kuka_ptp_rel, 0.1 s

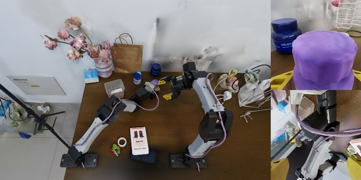R joints 4 98 89 -66 -49 56, 346 -160 233, 12 77 -63, -66 -41 -62, 73. L joints -44 151 94 49 -4 0, 494 -145 51, 77 -63 -13, -63 -77 0, 58. Camera -141 16 977, 54 -2 -84, 0 -100 3

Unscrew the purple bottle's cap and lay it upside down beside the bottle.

R: GRIP(72.0)
L: PTP_REL {A1 -0.18, A2 -1.91, A3 -3.39, A4 1.27, A5 -1.34, A6 -0.19}
L: GRIP(17.1)
